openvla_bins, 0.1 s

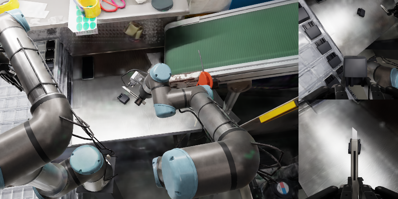R -41 -2 1239, -27 31 91, 55 -72 42, 13. L -487 -43 1014, 38 64 67, 80 14 -58, 36. Camera 1190, 0 -52 -85

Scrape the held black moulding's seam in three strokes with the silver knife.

118 126 119 134 118 125 1 128 128 128 128 128 128 0
